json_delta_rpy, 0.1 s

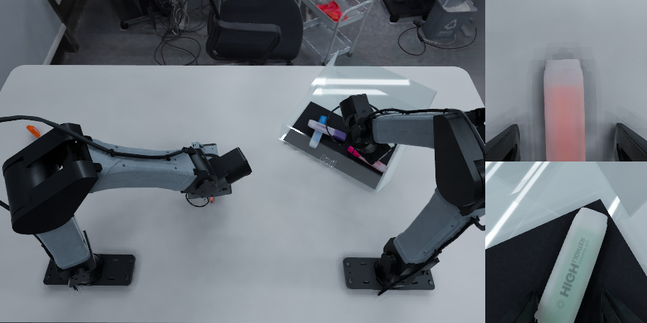R 345 -381 24, 33 -54 -78, -84 -54 2, 43. L 228 84 14, 41 7 -91, 15 -99 -1, 64. Camera -91 -9 733, 47 0 -88, 1 -100 0

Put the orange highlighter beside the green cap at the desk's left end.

{"right": {"position": {"x": -1.9, "y": 0.0, "z": -1.2}, "rotation": {"roll": 0.0, "pitch": 0.4, "yaw": 0.1}, "grip": 0.39}, "left": {"grip": 0.61}}
